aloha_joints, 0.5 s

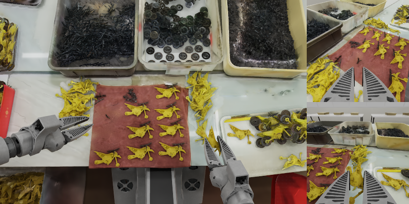R joints -138 -62 1 -157 58 -20 -51, 379 -184 93, 82 10 -56, 13 -99 1, 39. L joints 115 67 -25 -117 -35 36 -51, 448 277 91, 40 -56 -72, -82 -58 0, 23. Camera 298 32 830, 30 0 -95, -1 -100 0
[2.005, 1.168, -0.437, -2.037, -0.603, 0.623, -0.896, 0.19, -2.407, -1.077, 0.023, -2.741, 1.012, -0.356, -0.885, 0.32]

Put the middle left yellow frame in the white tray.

[2.003, 1.166, -0.436, -2.038, -0.600, 0.625, -0.898, 0.21, -2.519, -0.704, 0.077, -2.714, 0.976, -0.411, -1.008, 0.00]
